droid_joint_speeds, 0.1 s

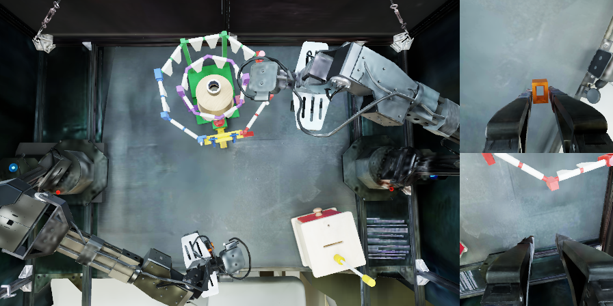R joints -22 -3 -11 -5 99 -16, 145 -153 312, 11 4 -99, 99 -10 11, 24. L joints -32 22 -4 13 67 -57, -217 54 107, 11 -20 -97, -94 -33 -4, 17. Camera -20 6 857, 9 -2 -100, -1 -100 2

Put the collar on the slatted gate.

[0.01, -0.22, 0.23, 0.01, -0.15, 0.13, 0.62, 0.12, -0.06, -0.04, -0.07, 0.05, 0.16, 1.00]
